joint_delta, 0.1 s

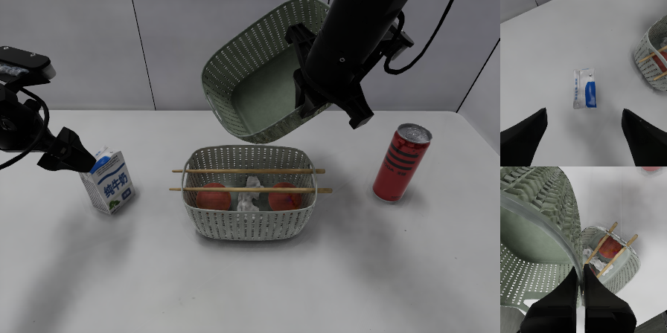R joints 34 99 -86 -9 57 95, 369 -94 219, 40 14 -91, -76 -50 -41, 4. L joints 4 85 -52 -24 36 45, 345 254 152, 43 -24 -87, -48 -88 0, 85. Camera 6 -13 446, 73 -1 -68, 0 -100 2

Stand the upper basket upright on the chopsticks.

R512490520666509602496 L500500500500500500499
